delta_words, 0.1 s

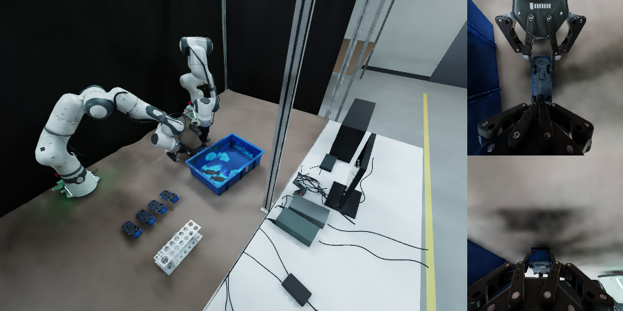R -290 993 1143, 53 71 46, -65 0 76, 49. L -222 966 1199, -11 99 -8, -66 -1 75, 0. Camera 1020, 0 67 75, 100 0 0

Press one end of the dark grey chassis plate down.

R left 1 down 2 near 1 tipaway 0 close 40 L left 4 up 20 near 4 tipnear 1 open 1
